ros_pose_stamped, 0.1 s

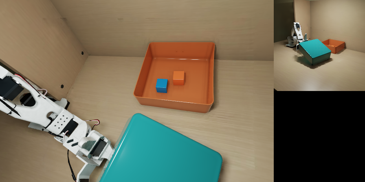R 294 -89 86, 95 -29 -11, -9 6 -99, 109. Camera 403 -98 396, -33 46 -82, 94 25 -24
pose: {position: {x: 0.2942, y: -0.0888, z: 0.0863}, orientation: {x: -0.434, y: 0.604, z: -0.531, w: 0.406}}
gripper: {position: 0.1087}

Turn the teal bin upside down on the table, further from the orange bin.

pose: {position: {x: 0.2833, y: -0.0847, z: 0.0457}, orientation: {x: -0.468, y: 0.652, z: -0.475, w: 0.362}}
gripper: {position: 0.1151}
